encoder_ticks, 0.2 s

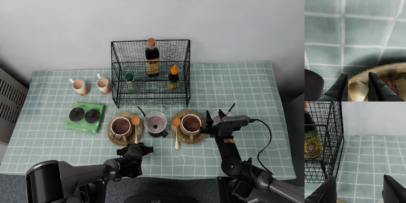R joints 48 58 -11 72 -46 -47, 269 -216 184, 94 5 -33, 5 -100 0, 42. L joints -69 91 -35 43 39 73, 180 102 55, 47 5 -88, -5 100 2, 16. Camera 0 -2 873, 43 3 -90, -2 -100 -5
2593,2712,1924,2864,1521,1518,42,1266,3087,1654,2535,2487,2876,16

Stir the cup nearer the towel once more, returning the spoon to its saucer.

2593,2712,1924,2864,1521,1518,42,1256,3112,1688,2588,2452,2839,0
